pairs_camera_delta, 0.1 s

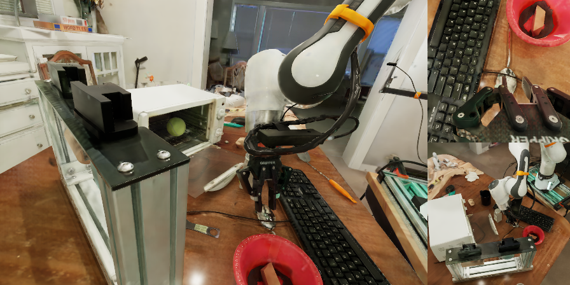R 121 147 485, 3 100 4, -95 4 -30, 29. Camera 384, 11 -89 -45

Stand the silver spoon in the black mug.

position x=+4 y=+1 z=-1 rotation rx=+0.3 ry=+1.0 rz=+0.7 grip=-1
